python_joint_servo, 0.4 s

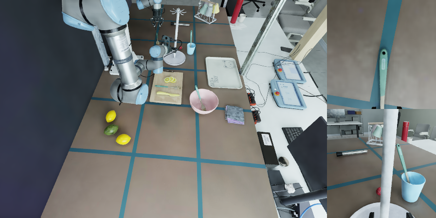R joints 16 -55 83 -13 82 15, 388 89 146, 39 81 -45, 90 -43 0, 48. L joints -23 -85 -129 65 -254 1, 217 467 95, 4 -25 -97, 99 16 0, 32. Camera 405 -1138 1005, -4 57 -82, 100 8 1
right.servo_j([0.287, -0.961, 1.447, -0.235, 1.436, 0.253])
right.gripper.move(0.048)
left.servo_j([-0.394, -1.490, -2.249, 1.137, -4.434, 0.020])
left.gripper.move(0.032)

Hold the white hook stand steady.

right.servo_j([0.284, -0.872, 1.296, -0.107, 1.414, 0.244])
right.gripper.move(0.049)
left.servo_j([-0.357, -1.581, -2.179, 1.283, -4.470, 0.034])
